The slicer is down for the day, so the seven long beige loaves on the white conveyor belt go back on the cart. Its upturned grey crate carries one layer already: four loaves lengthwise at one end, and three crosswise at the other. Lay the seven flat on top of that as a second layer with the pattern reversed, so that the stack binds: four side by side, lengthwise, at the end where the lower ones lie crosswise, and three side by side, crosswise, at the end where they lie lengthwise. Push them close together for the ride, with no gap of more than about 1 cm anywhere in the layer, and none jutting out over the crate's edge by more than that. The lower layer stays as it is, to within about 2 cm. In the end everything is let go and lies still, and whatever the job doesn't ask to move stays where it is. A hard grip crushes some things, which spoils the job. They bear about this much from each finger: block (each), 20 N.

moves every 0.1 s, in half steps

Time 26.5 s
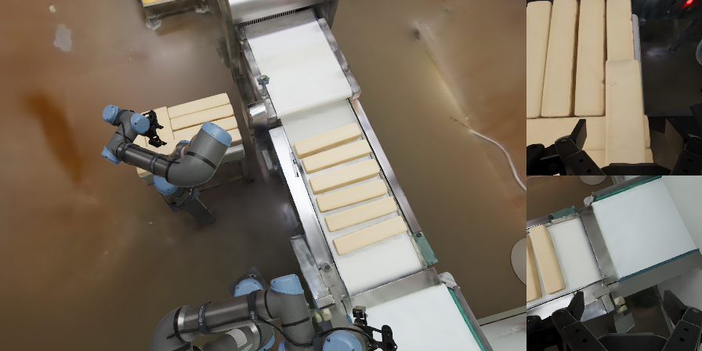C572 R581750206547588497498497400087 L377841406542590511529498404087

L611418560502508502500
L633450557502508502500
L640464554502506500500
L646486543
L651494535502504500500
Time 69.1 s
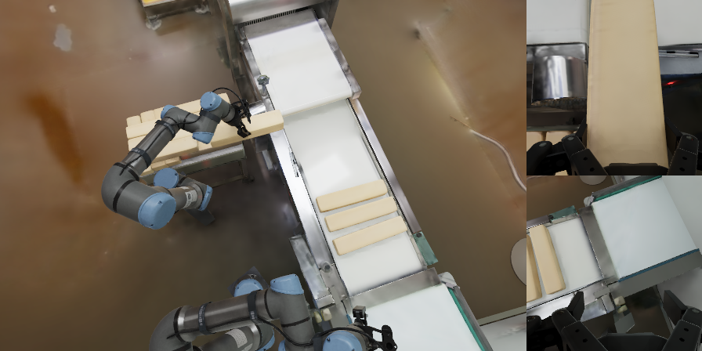C572 R581750206547588497498497400087 L478820412543590511529498404079

L351506552
L351506554
L351504552
L351504554
L353502554
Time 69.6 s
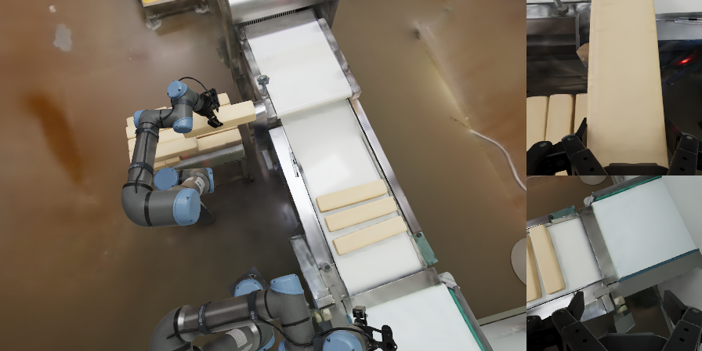C572 R581750206547588497498497400087 L448821423542590511529498404079

L353502558
L353502556
L351504558
L351504556
L353504558
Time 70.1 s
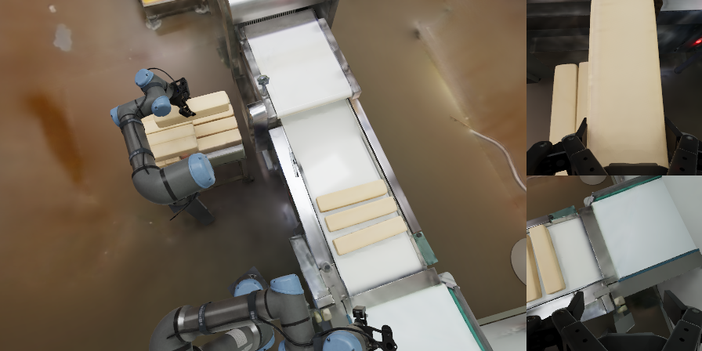C572 R581750206547588497498497400087 L411821437542590511529498404079

L353502558
L353502558
L355508558
L355512558
L358530559498498500500
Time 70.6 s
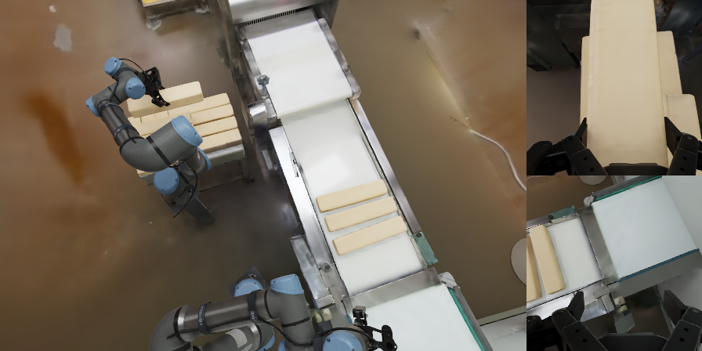C572 R581750206547588497498497400087 L378822451542590511529498404079

L361546557
L378580552
L388600547
L421630533
L440644524
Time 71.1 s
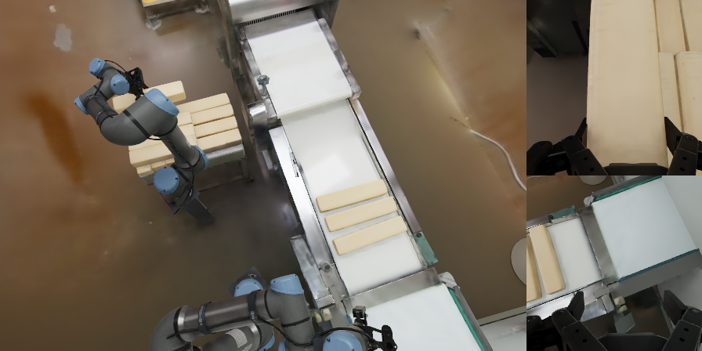C572 R581750206547588497498497400087 L353841462542590511530498404079

L472652510
L485650504
L500626498
L503604496
L503570494
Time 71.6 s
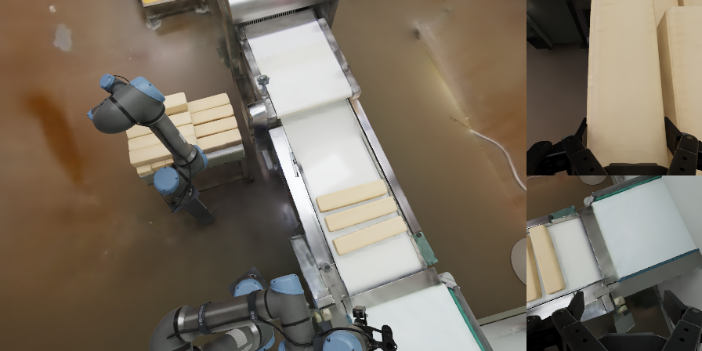C572 R581750206547588497498497400087 L350869463542590511529498404079

L503554494
L503538494
L503536496
L503524496
L503514496
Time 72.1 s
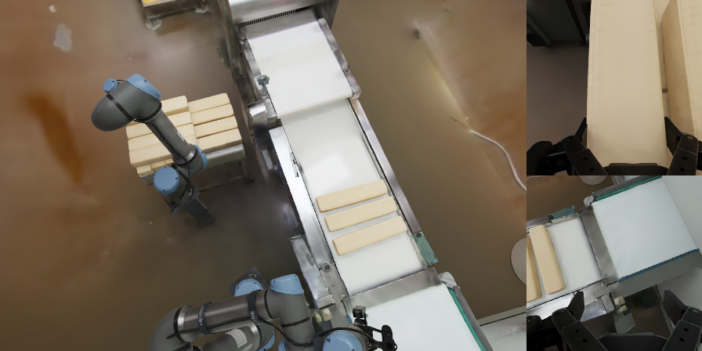C572 R581750206547588497498497400087 L350876463542590511529498404079

L505506495
L505506495
L503504496
hold
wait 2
L500500500496498499509
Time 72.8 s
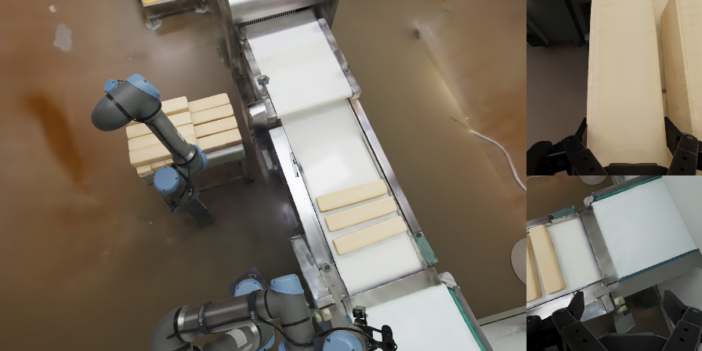C572 R581750206547588497498497400087 L351876462542590511530498404079

L500498500492498499509
L500490498477498493508
L502482500465500489500
L500476502454500485500
L502476502452502485500
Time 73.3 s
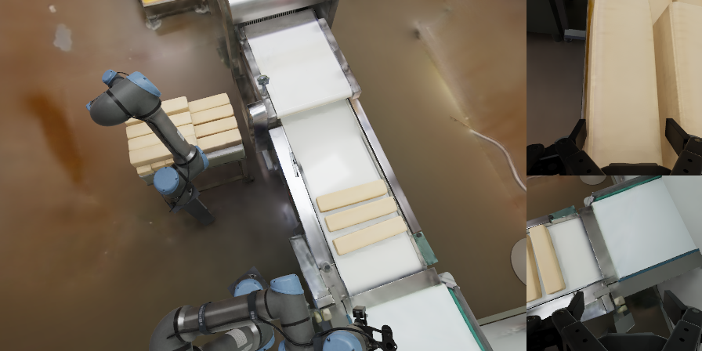C572 R581750206547588497498497400087 L351873462548587490529473408087

L501480496461502487500
L506486489471500490500
L507494477486500496500
L510498471492500499500
L510500471
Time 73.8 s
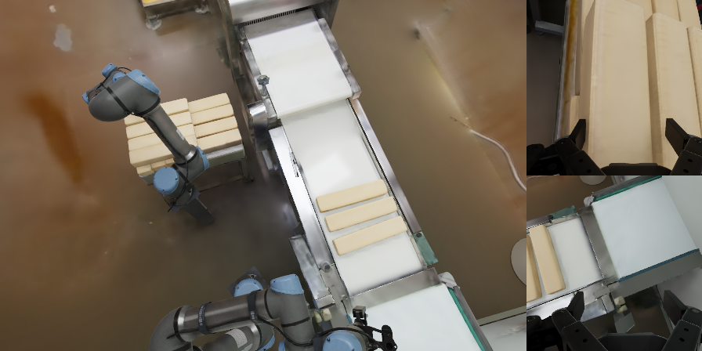C572 R581750206547588497498497400087 L352871458553581476527456414088

L508498475
L504498486
L503498494
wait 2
L499494504
L497490510
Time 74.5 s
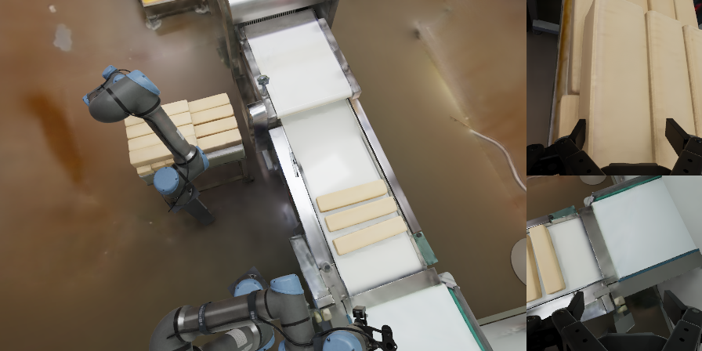C572 R581750206547588497498497400087 L353871456553581476527456414088

L497472508
L499460506
L502428502
L502402502
L517370496508500503500
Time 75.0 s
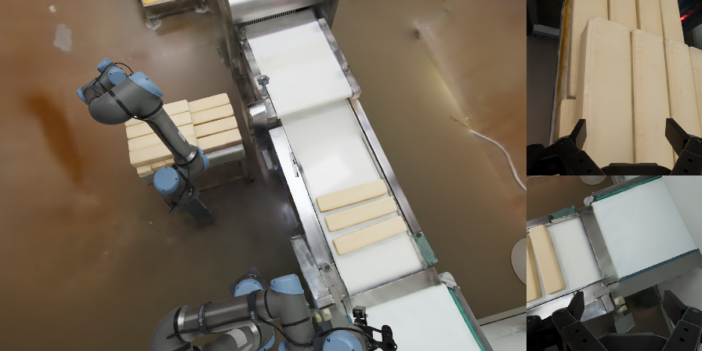C572 R581750206547588497498497400087 L353857456553581475527456414088

L532358490514500504500
L566364477523500507500
L588382466529500508500
L618414452535500511500
L628434449535500511500
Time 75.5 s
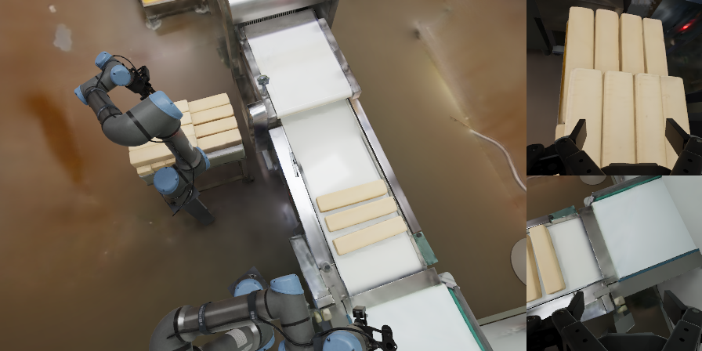C572 R581750206547588497498497400087 L370831449548587492529475408088

L641464445533502511500
L643478443529502510500
L646494440525502508500
L646496440521500507500
L646498440516500504500
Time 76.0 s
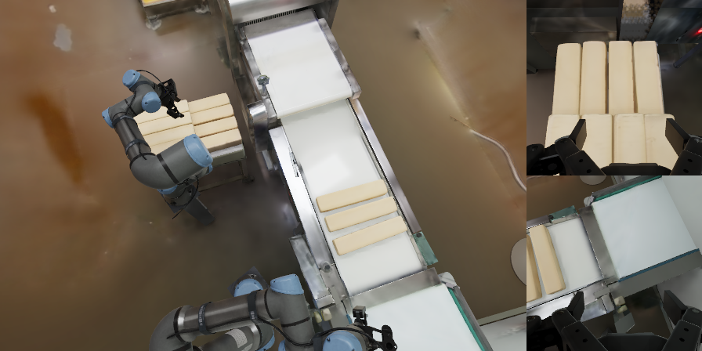C572 R581750206547588497498497400087 L402828436542590510530496405088

L646498438510500503500
L644500437
L646500438
L646500438
L646498436
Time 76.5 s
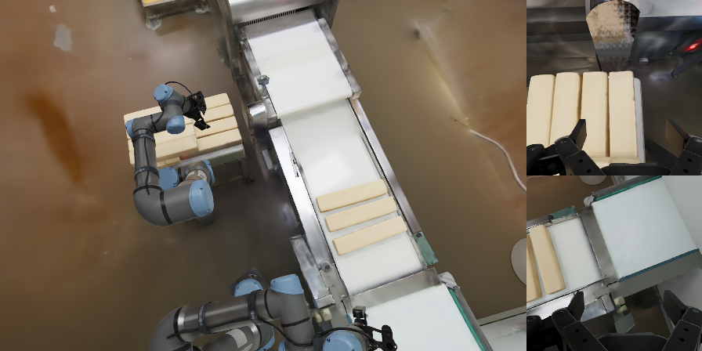C572 R581750206547588497498497400087 L435827422541590512530499404088

L646498436
L646500436
L647500434
L645502433
L645500433
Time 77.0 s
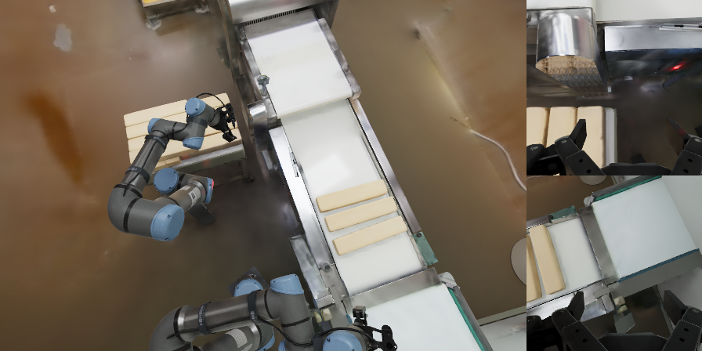C572 R581750206547588497498497400087 L464827409541590512530500404088

L644502435
L646498436
L646498436
L647498434
L644498435
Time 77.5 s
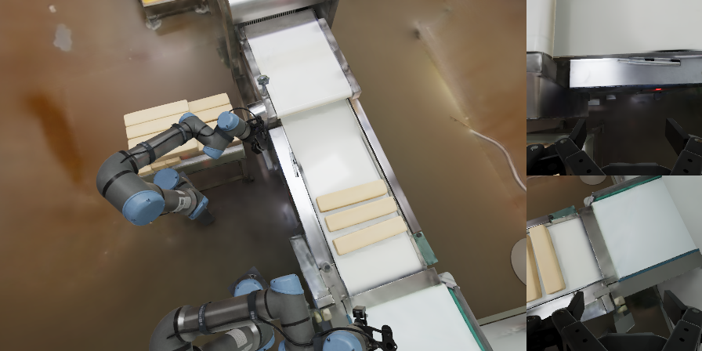C572 R581750206547588497498497400087 L500827393541590512530499404088

L647500434
L646498436
L647500434
L644498435
L647500434
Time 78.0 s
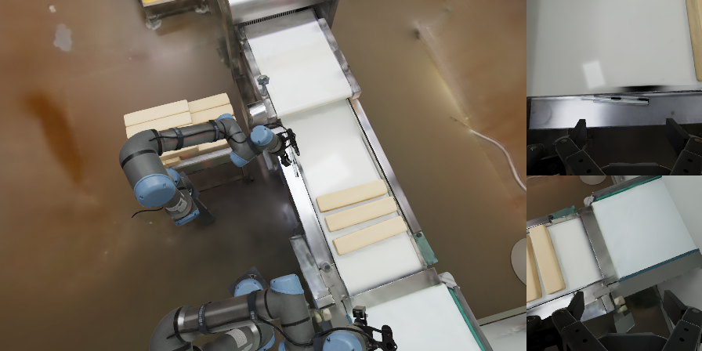C572 R581750206547588497498497400087 L532827378541590512530499404088

L645498433
L647500434
L645500433502502498500
L645504433
L643504433
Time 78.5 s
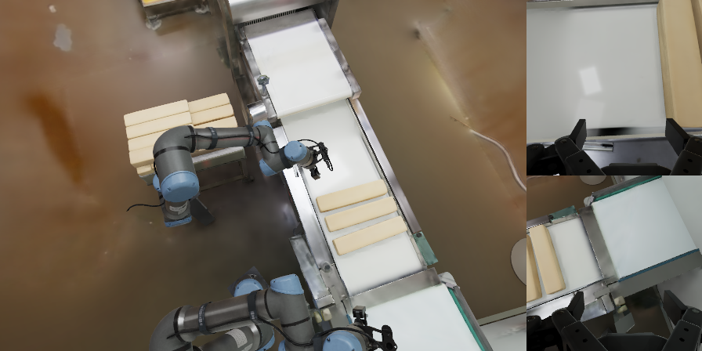C572 R581750206547588497498497400087 L565828364542590513529500404088

L645510433
L645514433
L643524433
L642530435
L636548436
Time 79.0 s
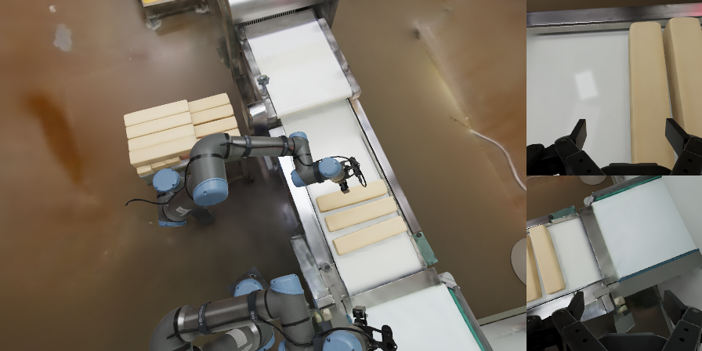C572 R581750206547588497498497400087 L597832349542590513529500404088

L630562439
L598578451
L573584466
L537574481
L519556491
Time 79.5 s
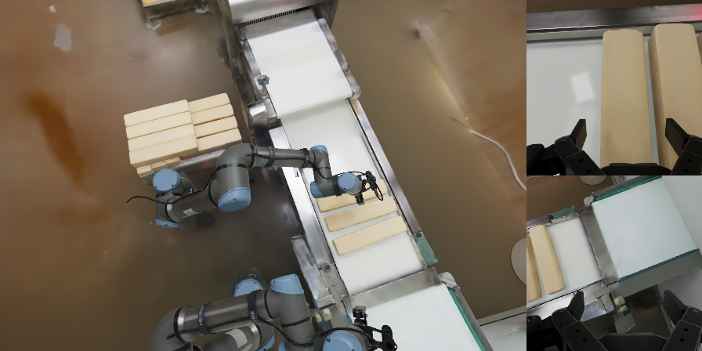C572 R581750206547588497498497400087 L615847341542590513529500404088

L505528497
L500514498
hold
hold
hold
L500518498
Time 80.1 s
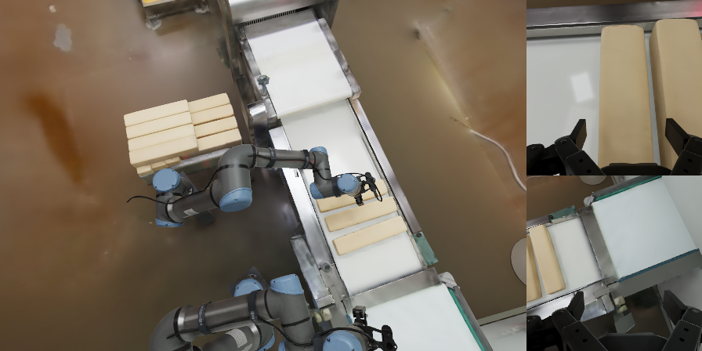C572 R581750206547588497498497400087 L615850341542590513529500404088

L498536498
L498552498
L498556498
L498552498
L498550500
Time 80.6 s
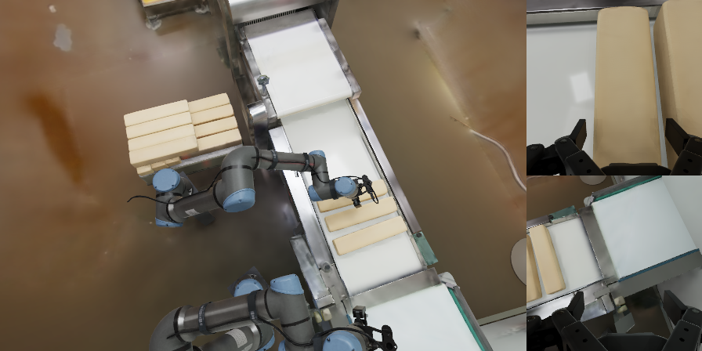C572 R581750206547588497498497400087 L615861341542590513529500404088

L498544500
L500542500
L500526500
L500512500
hold
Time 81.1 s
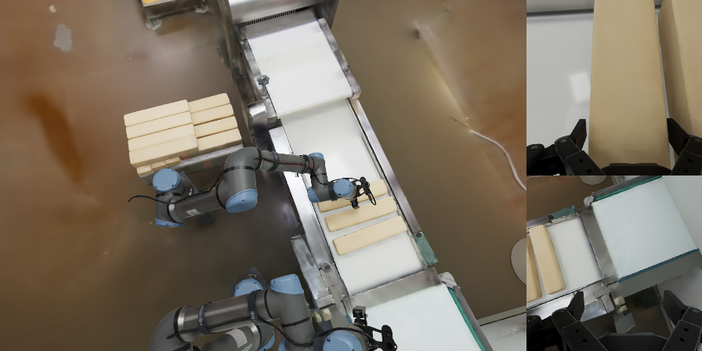C572 R581750206547588497498497400087 L615867341542590513529500404087

hold
L500500500500500500491
L500500500500500500491
L500500500500500500492
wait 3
L500490500
L500480500
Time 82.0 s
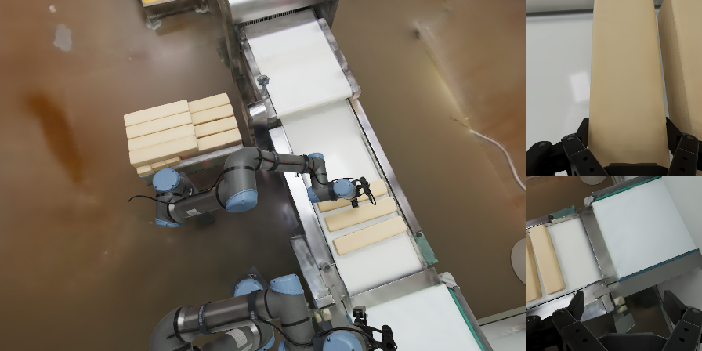C572 R581750206547588497498497400087 L615866341542590513529500404079

L500458500
L502436500
L504410501
L504402501
L506412501
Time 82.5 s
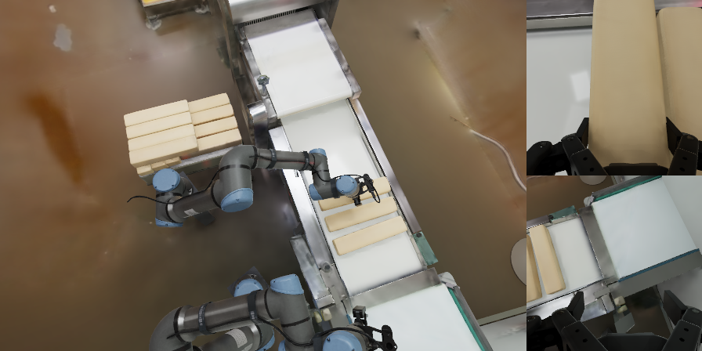C572 R581750206547588497498497400087 L615853340541590513529500404079

L504432501
L504462501
L504476501
L504486501
L502488500
L502488500
